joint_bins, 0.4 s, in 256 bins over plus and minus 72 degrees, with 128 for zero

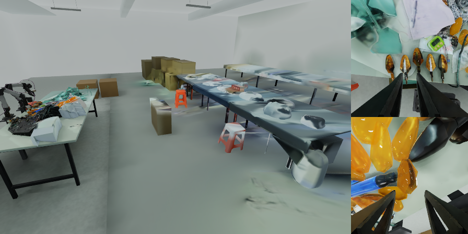R joints 16 89 54 -55 0 61, 240 -159 69, 0 0 -100, -70 -71 0, 57. L joints 61 59 52 -66 23 51, 158 375 176, 48 4 -88, 10 -99 1, 26. Camera 1726 -3287 1052, 27 88 -39, 95 -30 0

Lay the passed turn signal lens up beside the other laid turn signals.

128 128 128 128 128 128 161 128 128 128 128 128 128 72
